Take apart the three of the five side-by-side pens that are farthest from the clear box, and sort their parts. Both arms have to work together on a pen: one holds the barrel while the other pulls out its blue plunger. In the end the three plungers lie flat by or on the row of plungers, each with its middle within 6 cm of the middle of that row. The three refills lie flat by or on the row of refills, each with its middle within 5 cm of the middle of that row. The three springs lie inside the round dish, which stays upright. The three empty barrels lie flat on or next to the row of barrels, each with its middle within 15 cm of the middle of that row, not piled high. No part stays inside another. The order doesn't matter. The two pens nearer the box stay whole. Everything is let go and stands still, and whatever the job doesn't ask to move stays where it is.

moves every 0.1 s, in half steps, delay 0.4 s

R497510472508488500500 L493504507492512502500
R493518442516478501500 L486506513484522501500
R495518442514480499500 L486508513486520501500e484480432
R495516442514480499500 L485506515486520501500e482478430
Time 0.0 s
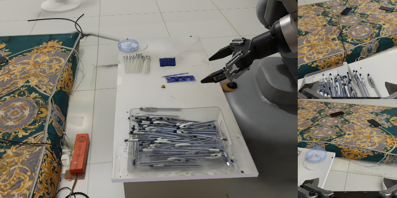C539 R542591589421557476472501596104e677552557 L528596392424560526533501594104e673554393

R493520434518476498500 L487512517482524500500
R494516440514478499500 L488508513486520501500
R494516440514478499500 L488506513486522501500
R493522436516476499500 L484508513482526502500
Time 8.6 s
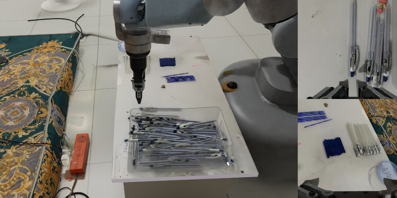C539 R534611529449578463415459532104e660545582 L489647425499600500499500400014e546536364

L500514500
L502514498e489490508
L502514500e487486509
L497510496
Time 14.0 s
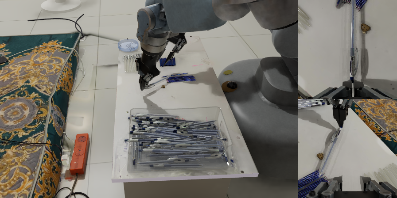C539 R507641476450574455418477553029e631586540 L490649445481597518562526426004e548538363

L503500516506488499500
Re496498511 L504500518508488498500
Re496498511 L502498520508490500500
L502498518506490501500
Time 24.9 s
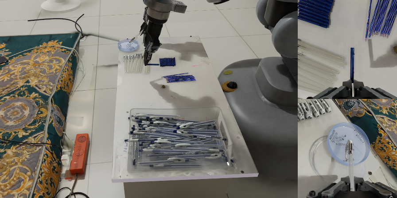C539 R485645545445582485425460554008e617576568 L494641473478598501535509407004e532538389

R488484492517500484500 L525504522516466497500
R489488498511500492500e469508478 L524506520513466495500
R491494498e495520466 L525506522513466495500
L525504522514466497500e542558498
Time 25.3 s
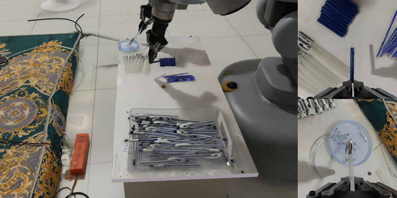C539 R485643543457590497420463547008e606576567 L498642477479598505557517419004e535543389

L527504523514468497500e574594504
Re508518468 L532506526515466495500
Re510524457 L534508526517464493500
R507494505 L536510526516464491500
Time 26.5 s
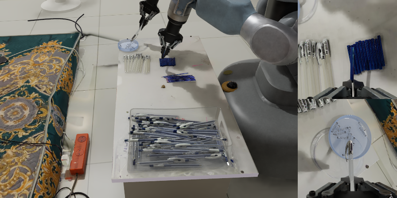C539 R486639546462592503418465545008e604582557 L510644489475595517594528482004e582585405

L502518498
L502514500
L502514500
Re503506483 L502516500
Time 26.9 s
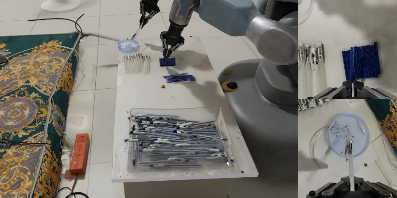C539 R486639546462592503418465545008e605583554 L512648491477596518595526486004e588588411

Re502508481 L502512500e517504513
L504508499e516504511
L504506499
L503504495500500500514
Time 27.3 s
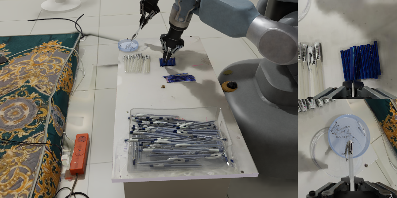C539 R486639546462592503418465545008e605584552 L512651491476596518595526486004e589588412

L502502498500500500509
L502502498500500500506
L501502496
L499502496
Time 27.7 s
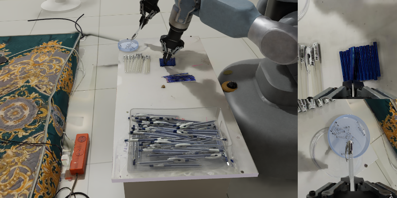C539 R486639546462592503418465545008e605584550 L512652492476596518596526486004e591588413

L499504496
L501504496
L501504496
L501502496
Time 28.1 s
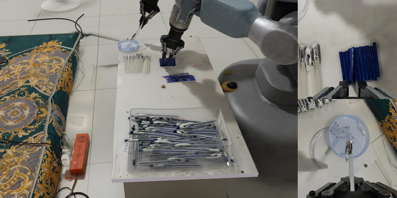C539 R486638546461592503418465545008e605584550 L512652492476595518595526486013e591588413

L501502496
L501502496
L501504496
L501504496
L502502498
hold
L499502496
L500502498
hold
L502502498
L501502496
L500502498
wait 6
R504502487492492500500 L498472488498510498500
R507502474484484499500 L494444479496520499500
R511502475484482499500 L481428477496522503500
R513504471480480500500 L481446467494528501500
R515506462475476499500e505486536 L478464451492534502500
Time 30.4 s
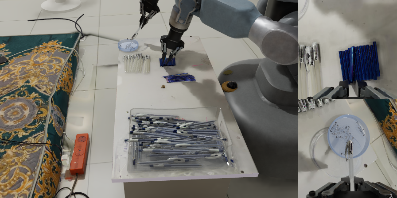C539 R486638546461592503418465545008e605584550 L512652492476595518595526486013e591588413

R516506466475474497500e498482543 L473482436492534502500e442466422
R516508466477474496500 L472492432492534500500e440458414
R513506461475474497500 L467496425490536502500
R513506463473474497500e484482534 L472496432492536502500
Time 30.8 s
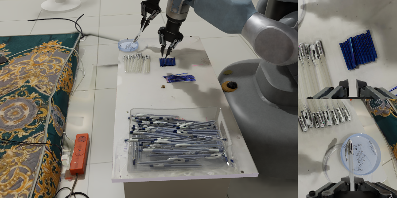C539 R488638537462591481412471536008e606584552 L511641485482597518591523466013e582585405

R514508456477480498500e491482535 L475498434492532500500e456452433
R520516447483482497500 L474498440492528500500e450446434
R519514443487486498500 L478500449492522502500
R516512446489490498500 L486500460494520499500
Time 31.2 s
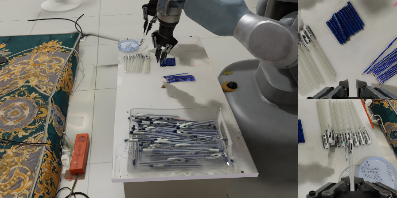C539 R491639529469586460406477524008e605582556 L506639473486598517581521445013e573579392

R520514437487488498500e499492515 L488500460496522499500e469456459
R525518430487486498500e498492519 L483500454494522499500e464446452
R519516462496492499500 L484500462494514501500
R515512454492492500500 L488500472496514501500
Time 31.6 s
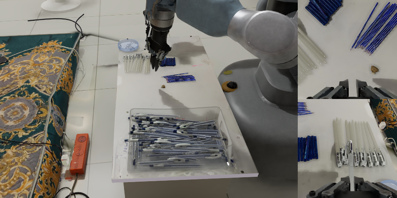C539 R495641518476579444403481513008e603580560 L502639460491598515566517427013e566570380

R519514441488490500500 L489500464496520499500
R524518428487488498500e489500498 L482500453494522499500e473450465
R517514454493492497500e490494510 L488500468496514501500e471450469
R508508488 L482500453494520499500
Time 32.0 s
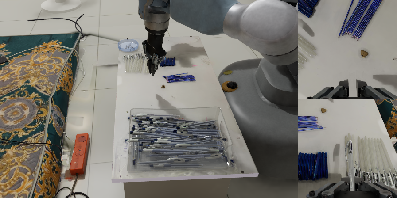C539 R499643507481575437402481507008e603580561 L499639453493599513556515418013e561563374

L482500442493532497500
L473500424490534500500
L475500427492534500500e480446471
Re494488520 L476500429492534500500e476440472
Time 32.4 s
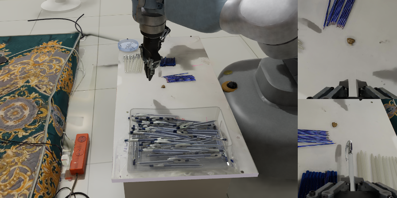C539 R502645496486571431402482502008e602580560 L497639446495599511544512411013e557555368

Re492488522 L472498422489534498500
L483500454494520499500
L484502460494516501500
L488506460494524499500e482458489
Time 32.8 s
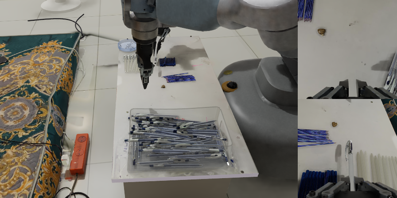C539 R502645496486571431402482502008e602580560 L493639433498600507519507402013e555548364

L488506458494520499500e475444489
L489514467494510501500
Re494492513 L497522484
Re495490515 L503526493
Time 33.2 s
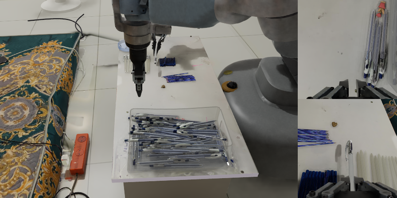C539 R502645496486571431402482502008e601578563 L489639424499600503503503400013e553543361

L504524499e483480505
L504520499e479472506
L496512493
L499512496
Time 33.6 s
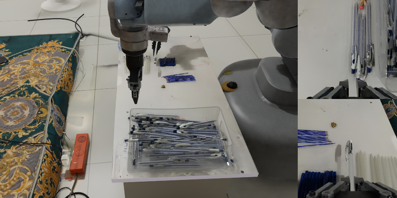C539 R502645496486571431402482502008e601578564 L487641418499600500495500400013e550537360

L500512498
L502514500e483480507
L502512500e479472508
L499504496
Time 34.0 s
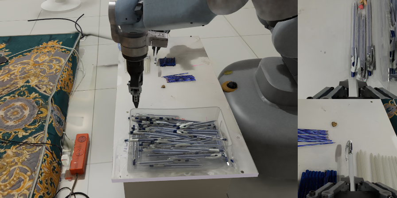C539 R502645496486571431402483502008e601577565 L487645418500600500494500400013e547533361

Re496494509
Re496494509
hold
hold
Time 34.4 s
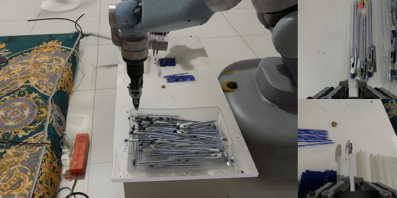C539 R502645496486571431402483502008e601577565 L487647417500600500494500400013e545531362

hold
hold
hold
R500514498 L498508502500502498500
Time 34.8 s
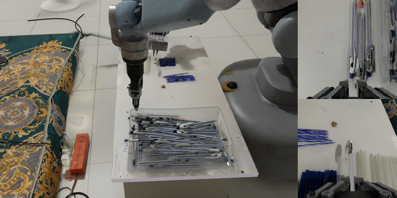C539 R502645496486571431402483502008e600576566 L487647417500600500494500400013e545531362

R500528498 L498518502
R502536500 L500522498
R500536500 L503526493e487488509
R500522500 L503524495e484484511
R502508500 L499520494
L499512494
L501506496
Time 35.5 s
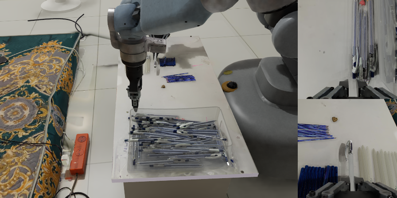C539 R502650496486571431402482502008e600577565 L487650418500600501494501400013e544531364

R500500500500500500514 L501504496500500500495
R500500500500500500511 L501504496500500500495
R500500500500500500508 L501502496500500500494
L501502496498500500495
